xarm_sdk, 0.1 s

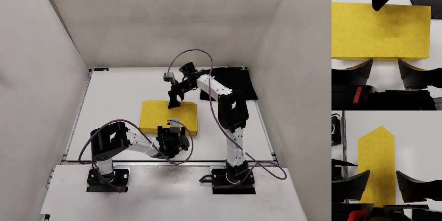R 380 -4 135, -6 80 -59, 97 -10 -23, 83. L 225 -7 63, 92 -5 -38, -6 -100 0, 85. Camera -209 2 946, 54 2 -84, 1 -100 -2
right.set_servo_cartesian([380.4, -3.8, 135.4, -159.2, -50.7, 67.7])
right.set_gripper_position(814)
left.set_servo_cartesian([224.9, -6.6, 63.1, 179.6, -67.7, -2.9])
left.set_gripper_position(842)

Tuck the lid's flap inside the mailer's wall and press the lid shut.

right.set_servo_cartesian([387.0, -7.7, 110.9, -155.0, -48.4, 63.6])
right.set_gripper_position(817)
left.set_servo_cartesian([224.8, -6.5, 63.0, 179.6, -67.7, -2.9])
left.set_gripper_position(848)
